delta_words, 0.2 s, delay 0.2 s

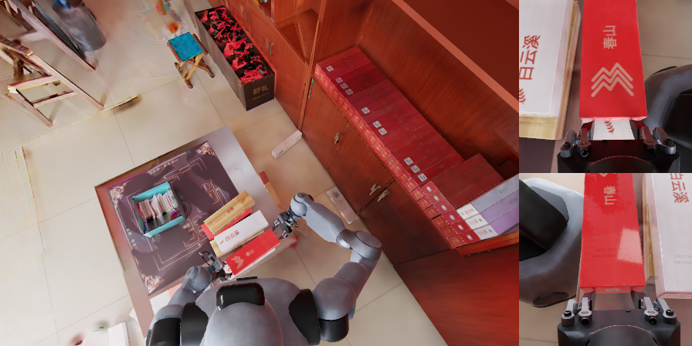R 57 1496 322, -38 88 -28, -56 2 83, 53. L -185 1500 153, 32 92 21, 58 -1 -81, 53. Camera 1581, -2 91 41, 100 2 0

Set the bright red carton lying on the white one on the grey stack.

R left 73 up 62 near 43 tipnear 3 tipleft 6 close 1 L left 53 up 67 near 24 tipaway 2 cw 2 tipright 1 close 1
